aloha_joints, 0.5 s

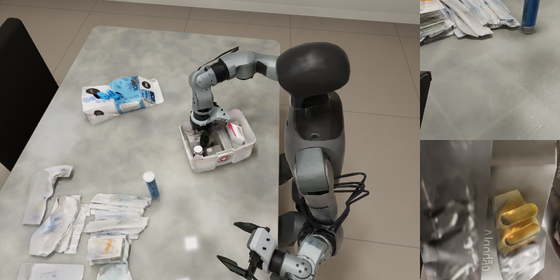R joints -96 -35 71 34 -52 -76 41, 303 -62 72, 5 7 -100, -46 88 4, 66. L joints 11 19 78 -42 -22 49 -82, 158 287 172, 91 -32 -28, -33 -94 -2, 82. Camera 162 513 908, 10 -56 -82, -98 -18 0
[0.191, 0.330, 1.370, -0.732, -0.381, 0.860, -1.428, 1.00, -1.679, -0.616, 1.238, 0.594, -0.902, -1.332, 0.716, 0.81]

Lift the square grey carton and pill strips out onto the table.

[0.191, 0.330, 1.370, -0.732, -0.381, 0.860, -1.428, 1.00, -1.672, -0.617, 1.240, 0.589, -0.919, -1.326, 0.708, 0.53]
